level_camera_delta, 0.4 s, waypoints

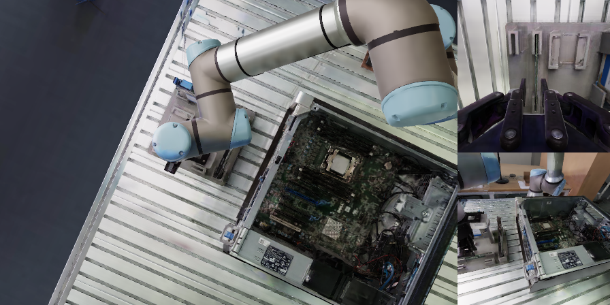R -112 1419 71, -1 100 0, 40 0 92, 22. Camera 1494, 0 100 4, 100 0 0

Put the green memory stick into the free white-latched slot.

R500535502500500499501
